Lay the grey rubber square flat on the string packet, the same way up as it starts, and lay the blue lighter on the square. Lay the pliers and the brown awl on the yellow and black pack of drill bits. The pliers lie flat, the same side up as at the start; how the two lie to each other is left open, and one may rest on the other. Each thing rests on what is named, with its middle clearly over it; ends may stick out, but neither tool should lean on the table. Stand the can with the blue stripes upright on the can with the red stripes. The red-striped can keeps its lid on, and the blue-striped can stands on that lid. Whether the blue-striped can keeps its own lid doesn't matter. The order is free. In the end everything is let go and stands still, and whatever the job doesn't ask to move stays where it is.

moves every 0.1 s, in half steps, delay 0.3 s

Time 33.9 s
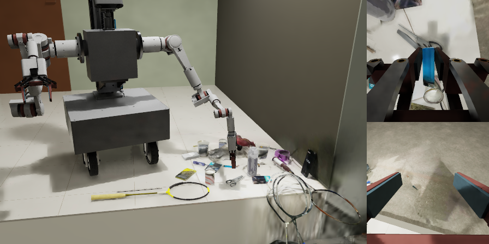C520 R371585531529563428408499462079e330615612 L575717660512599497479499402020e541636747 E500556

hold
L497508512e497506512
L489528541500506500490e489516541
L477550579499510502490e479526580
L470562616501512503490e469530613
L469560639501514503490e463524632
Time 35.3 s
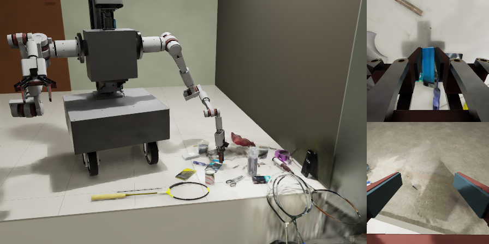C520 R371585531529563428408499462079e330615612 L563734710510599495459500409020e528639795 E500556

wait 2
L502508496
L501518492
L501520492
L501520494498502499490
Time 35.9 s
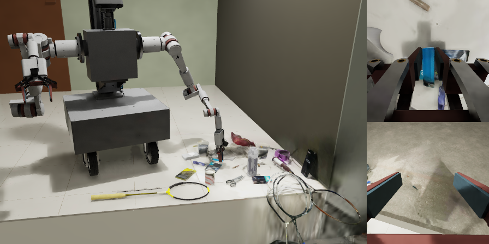C520 R371585531530563429408499461079e330615612 L563734712510599496459500409020e527639797 E500556

L502520496
L500520500
L500514500
L500510500
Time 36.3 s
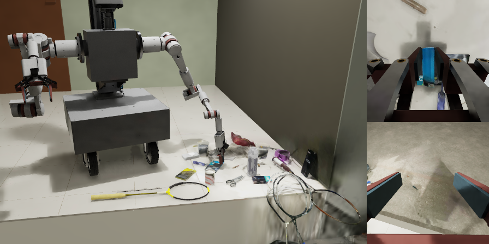C520 R371585531530563429408499461079e330615612 L564737710511599494458500409020e527640796 E500556

L500506500500500500516
L498502499500500500516
L498502499500500500513
hold
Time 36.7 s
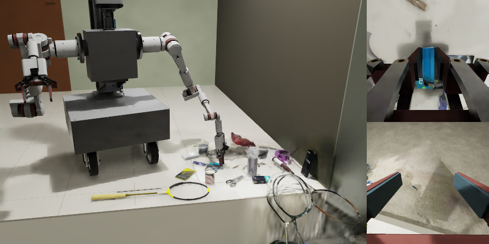C520 R371585531530563429408499461079e330615612 L564740711511599494458500409021e526640796 E500556

hold
hold
hold
L500492500
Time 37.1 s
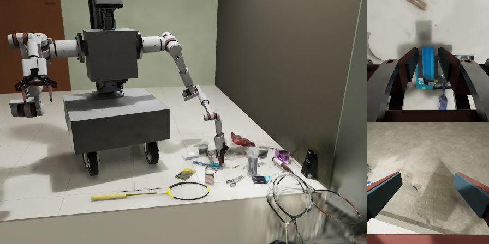C520 R371585531530563429408499461079e330615612 L564740710511599494458500409034e526640796 E500556

L500484500
L500478500500500500524
L502474501500500500524
L502476501500500500516
L500480500
L501482498
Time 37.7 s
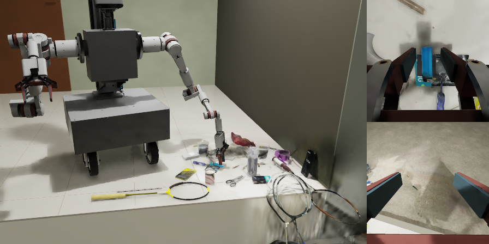C520 R371585531530563429408499461079e330615612 L564736710511599494457500410048e527640796 E500556

L501490498
hold
hold
hold
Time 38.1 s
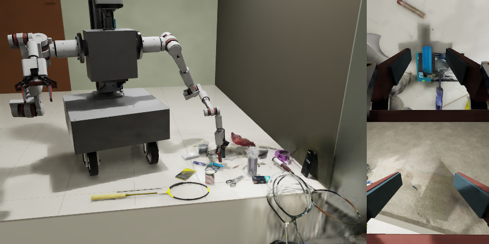C520 R371585531530563429408499461079e330615612 L564732710511599494457500410057e528639797 E500556

L504502500500494500500e501502498
L517502501500482500500e505502489
L532504501501466503500e509504480
L544506499501452503500e511506470
L554504497499440502500e513506464
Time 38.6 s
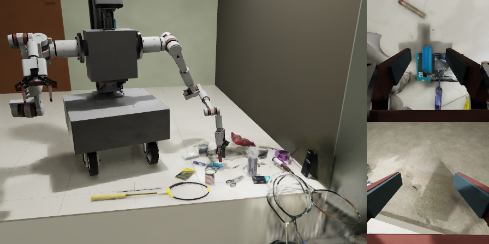C520 R371585531530563429408499461079e330615612 L565732710511599495461500408057e528639796 E500556

L556504496498434504500e517504461
L554502495498432504500e518504458
L550500495498434504500e516502459
L544500495498438506500e515502461
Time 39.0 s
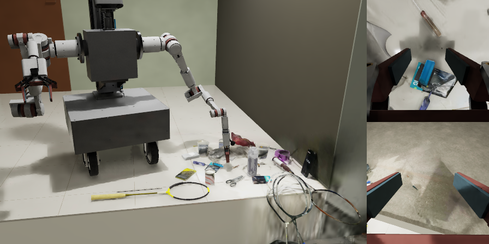C520 R371585531530563429408499461079e330615612 L574733711510599499500499400057e531639790 E500556

L535498495499446506500e515500465
L526498496500460504500e512500472
L516498494499478502500e506500485
L505500498500492500500e502502496
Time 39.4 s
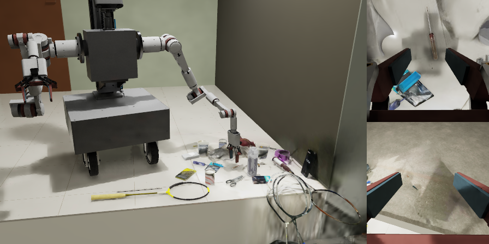C520 R371585531530563429408499461079e330615612 L584733710506600502547499412057e534640783 E500556

hold
hold
hold
hold
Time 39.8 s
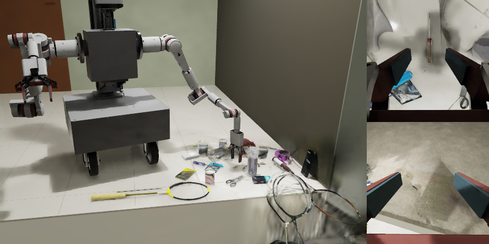C520 R371585531530563429408499461079e330615612 L587733710504600503560500420057e535639779 E500556

L501510498500500500477
L502518496500498500477
L499522497500498500485
L497522497
L499522497
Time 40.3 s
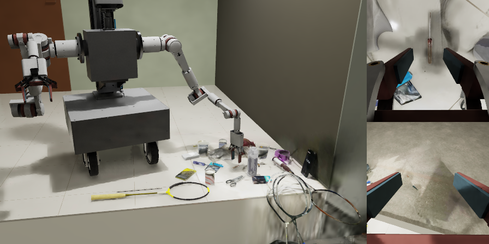C520 R371585531530563429408499461079e330615612 L587734710504600503560500420043e535640779 E500556

L499522497
L498520499
L500518500
L500514500
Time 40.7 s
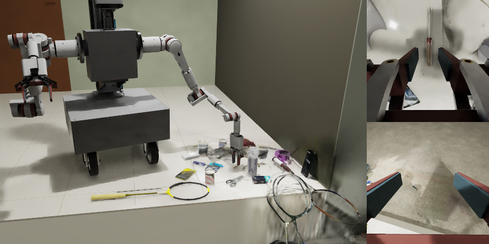C520 R371585531530563429408499461079e330615612 L586739709504600503561500421034e534640777 E500556

L500512500
L500506500500498500466
L500502500500498500466
L500500500498500499478
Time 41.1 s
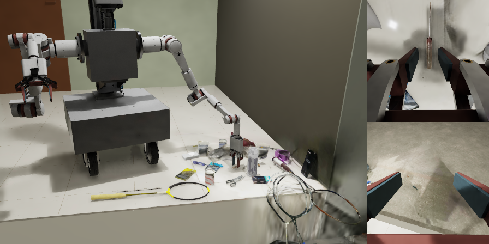C520 R371585531530563429408499461079e330615612 L586742709504600503561500421034e534641776 E500556

L500502500500500500493
L500502500500500500493
L501500498500500500493
L499492502
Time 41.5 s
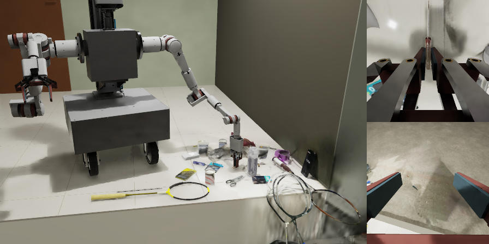C520 R371585531530563429408499461079e330615612 L587742709504600503561500421008e534641776 E500556

L500484500
L501478498
L500474500
L500476500
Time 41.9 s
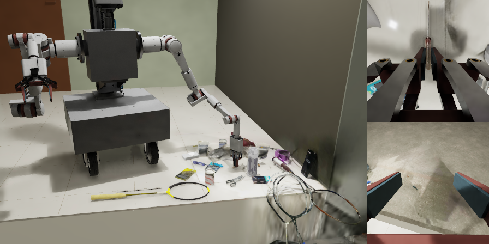C520 R371585531530563429408499461079e330615612 L586741709504600503561500421008e534641776 E500556

L502480501
L502482501
L500490500
hold
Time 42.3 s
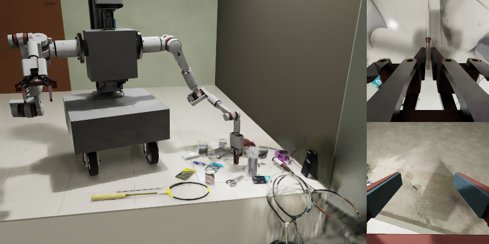C520 R371585531530563429408499461079e330615612 L586736708504600503561500421008e534640777 E500556

hold
hold
L492498492500508500493e499502502
L470492478501528498493e497502501
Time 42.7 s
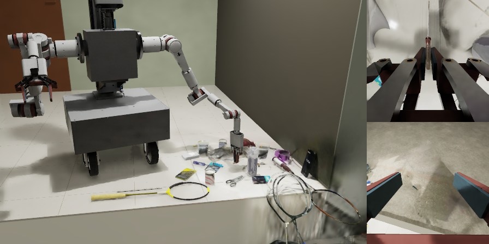C520 R371585531530563429408499461079e330615612 L586734708504600503561500421008e535640778 E500556

L438482458503550499493e498504499
L406474444504570502493e497504497
L383466438504586502493e497506497
L362460440502594501492e494506498
L351454446499598502492e494508498
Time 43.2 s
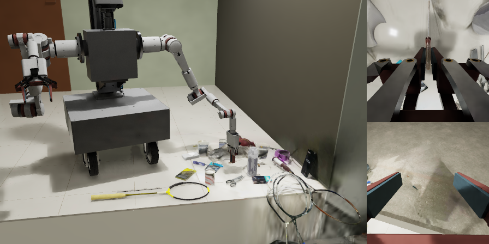C520 R371585531530563429408499461079e330615612 L577731702505600503537501407008e534640778 E500556

L350452459499594502492e493508495
L360452472499586502492e493508495
L377456482497572503492e495506496
L408464491497554503492e496504498
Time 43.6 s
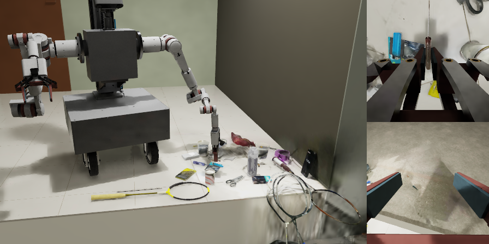C520 R371585531530563429408499461079e330615612 L549721690506600500467502406009e534641777 E500556

L444478498499532502492e496504498
L478492499499512502492e498502499
L496500500
hold
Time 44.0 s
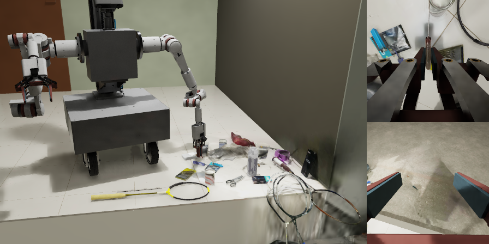C520 R371585531530563429408499461079e330615612 L526713687504600497427501432008e533642776 E500556

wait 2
L490514493500508500492e496504494
L460548481500528500492e488510482
L425582472502550501492e480516470
L406594470502560501492e475520461
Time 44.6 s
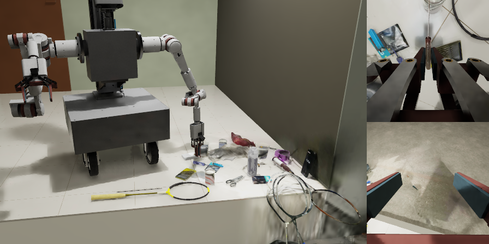C520 R371585531530563429408499461079e330615612 L524713687504600496424500435009e532643775 E500556

L411584474500556500492e478516464
L438554486500538500493e486510477
L476522496500516500493e493506491
L496504498
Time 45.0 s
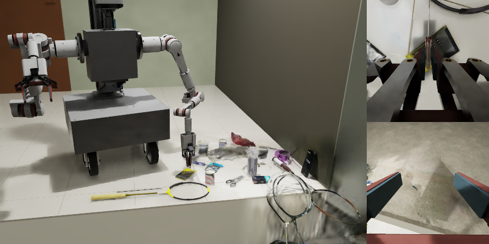C520 R371585531530563429408499461079e330615612 L509729682502600496406500467008e529645770 E500556

hold
hold
hold
L501514498
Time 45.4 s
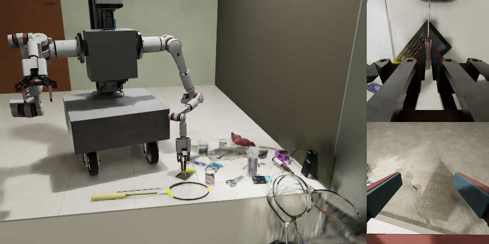C520 R371585531530563429408499461079e330615612 L503734680501600495402500478008e527647768 E500556

L502524496500498500493
L501516498
L501514498
L501518498
L501514498
L500510500
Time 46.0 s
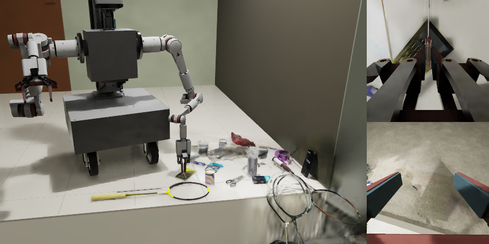C520 R371585531530563429408499461079e330615612 L503737680501600496403500478008e526647767 E500556

L500510500
L500506500500498500514
L500502500500498500513
L500502500500500500510
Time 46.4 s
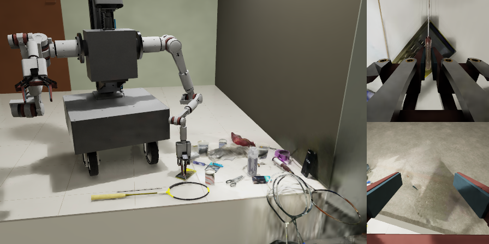C520 R371585531530563429408499461079e330615612 L503739679501600495403500477008e525647767 E500556

hold
hold
hold
hold
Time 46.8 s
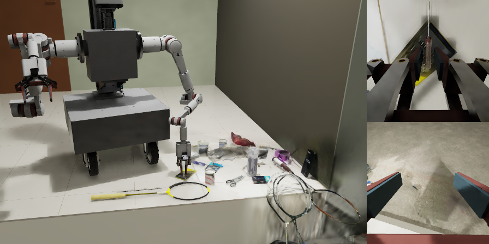C520 R371585531530563429408499461079e330615612 L503740679501600495403500477019e525647767 E500556

L500492500
L500484500
L501478498500500500539
L500474500500500500539
L501476498498500499527
L501480498498500499509
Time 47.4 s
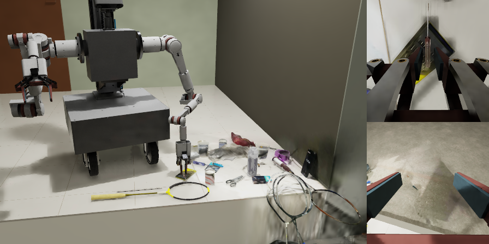C520 R371585531530563429408499461079e330615612 L503738679501600495403500477025e525647767 E500556

L500482500
L500490500
hold
hold
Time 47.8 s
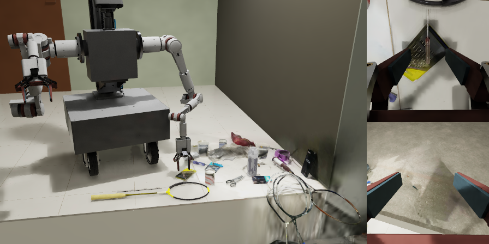C520 R371585531530563429408499461079e330615612 L503733679502600495403500477057e526647767 E500556

hold
L508500501e501500498
L530502502503500499500e502500501
L559502504503502497500e505498504
L586500509504502495500e507496509
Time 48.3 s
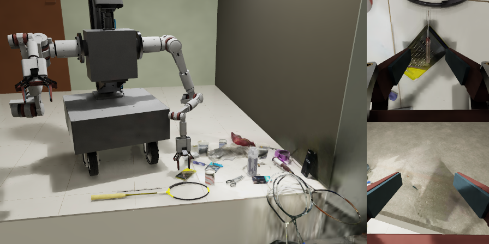C520 R371585531530563429408499461079e330615612 L504732679502600495403500477057e527647767 E500556

L608500516506502496500e508494512
L623496523508502497500e509494515
L635492530505500498500e510492517
L642488540504500500500e510492522
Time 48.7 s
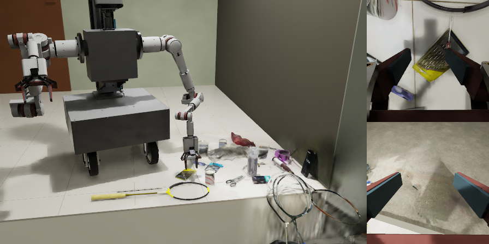C520 R371585531530563429408499461079e330615612 L518731680504600497402503479057e528646769 E500556

L643482551504502500500e509492519
L637478555504502502500e509492519
L631476561e507492518
L621472563499500502500e506492520
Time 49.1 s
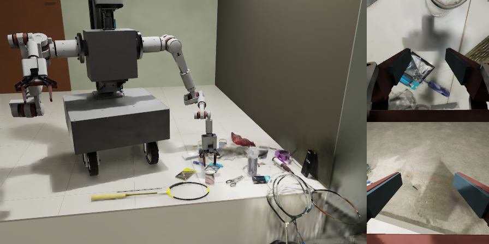C520 R371585531530563429408499461079e330615612 L546729687505600501402505482057e530644772 E500556

L606472561497502503500e505494519
L592472559497502503500e504494517
L576474555497502503500e503496512
L560478543495502502500e502496512
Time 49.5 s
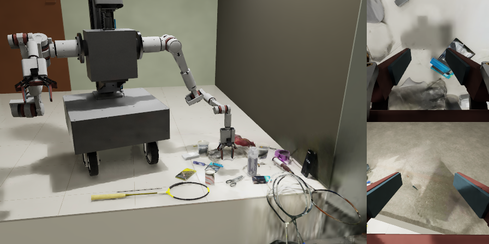C520 R371585531530563429408499461079e330615612 L573723700503600502401503485057e531642776 E500556

L542484534e500498509
L524492521e502498505
L509498508e501500503
hold
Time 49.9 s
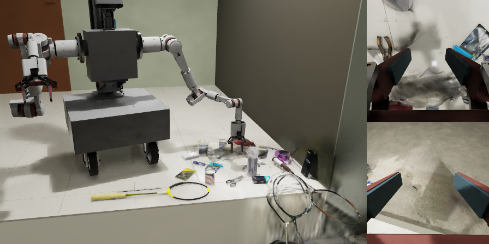C520 R371585531530563429408499461079e330615612 L587718710501600499401501487057e532641779 E500556

hold
hold
hold
L509506500e503500497
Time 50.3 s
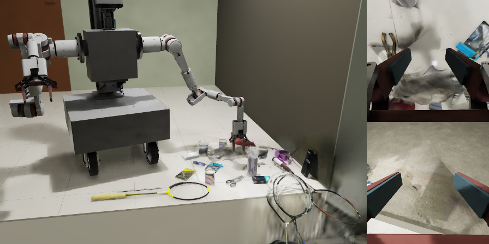C520 R371585531530563429408499461079e330615612 L590717712501600499401501487057e532641779 E500556

L531520505499502502500e514494488
L558536512e527488479
L581544520502502501500e537482470
L588546527e541478465
L588542534501502498500e540476467
L577538538e536478472
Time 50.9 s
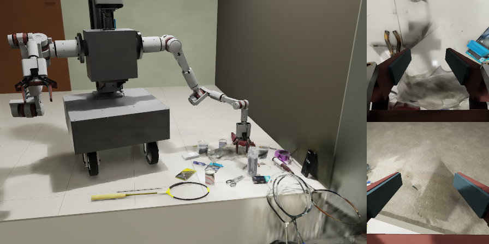C520 R371585531530563429408499461079e330615612 L598724715500600499401500488057e536639777 E500556

L560528537e530480476
L537516525e521486483
L514506508e508494491
hold
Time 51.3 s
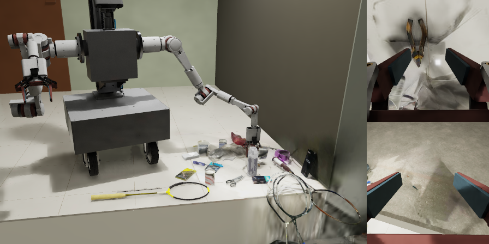C520 R371585531530563429408499461079e330615612 L614732722500600500400500490057e543635771 E500556

hold
hold
hold
L503508499500500500484
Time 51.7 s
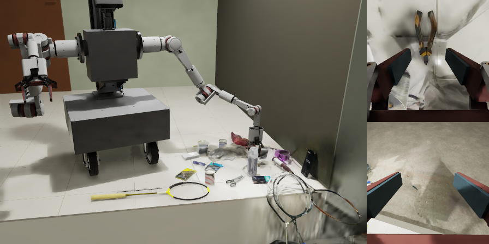C520 R371585531530563429408499461079e330615612 L618734724500600500401500490057e545633769 E500556

L505518498502500501484
L505522498502500501489
L504520495
L503520497
L503522499
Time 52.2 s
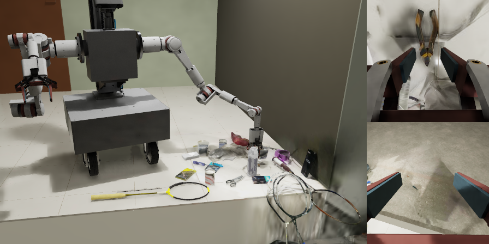C520 R371585531530563429408499461079e330615612 L619736724500600500401500490042e546633768 E500556

L500520500
L498518499
L499514497
L498510499
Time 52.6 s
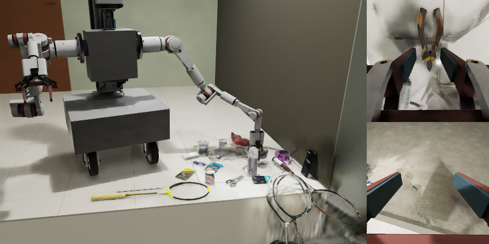C520 R371585531530563429408499461079e330615612 L620740724500600500401500490041e547632765 E500556

L500506500500500500469
L500504500500500500469
L498502499500500500479
L500500500500500500482
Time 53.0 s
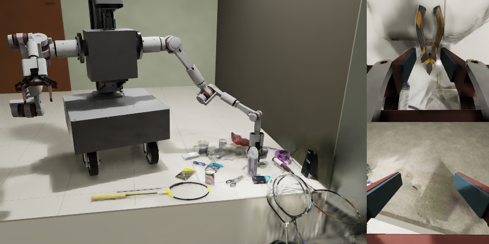C520 R371585531530563429408499461079e330615612 L619742724500600500401500489036e547632763 E500556

L500500500500500500482
L500502500500500500482
L500490500
L500478500
L502472501
L502472501
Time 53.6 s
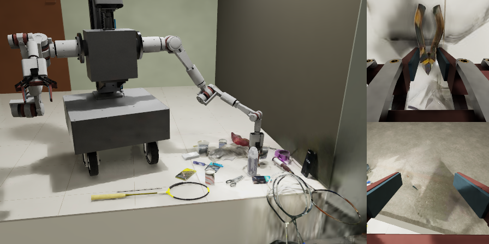C520 R371585531530563429408499461079e330615612 L619742724500600500401500490029e547632763 E500556

L500472500
L500478500
L502478501
L502476501
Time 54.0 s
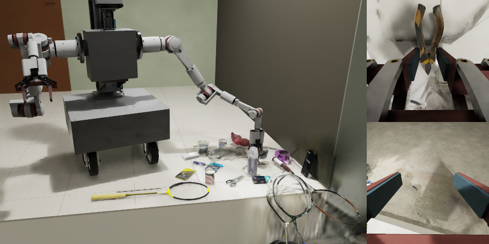C520 R371585531530563429408499461079e330615612 L619736723500600500400500490029e547632766 E500556

L502486501
hold
hold
hold
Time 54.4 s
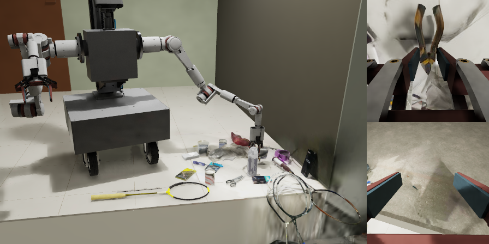C520 R371585531530563429408499461079e330615612 L619732723500600500400500490029e546632768 E500556

L495498496e497504503
L480496487e492508509
L459494478503500499490e481514518
L437490470e474520526
L416486463503500499490e466524533
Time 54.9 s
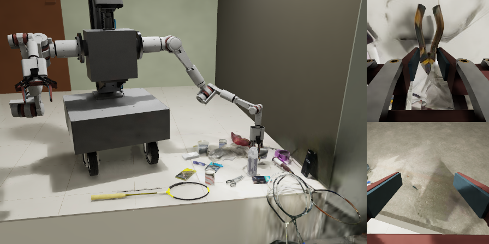C520 R371585531530563429408499461079e330615612 L619731722501600500401501490029e546633769 E500556

L398484464e461526540
L384480467e458524543
L375476472500498500490e457522544
L375472476e457520544
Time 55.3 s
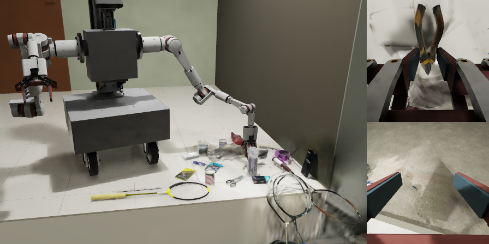C520 R371585531530563429408499461079e330615612 L604727715501600502401501488029e541636774 E500556

L383472484497498501490e460516542
L397474490495496502490e464512537
L421478496e473510527
L452486499e485506515
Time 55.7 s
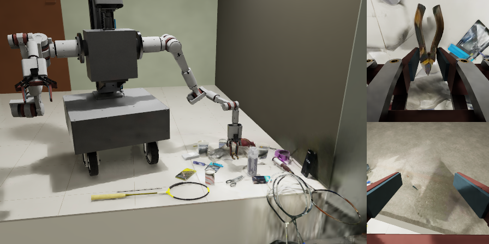C520 R371585531530563429408499461079e330615612 L579721709501600502401502486029e532640782 E500556

L481496498e495502507
hold
hold
hold
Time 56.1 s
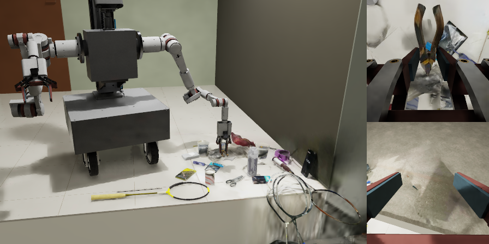C520 R371585531530563429408499461079e330615612 L565717709500600500401500485029e527642787 E500556

hold
L493504497e500502500
L474514484500498500490e502502496
L447526471503496499490e504504491
L420534463e505504485
L398538458503500499490e505506483
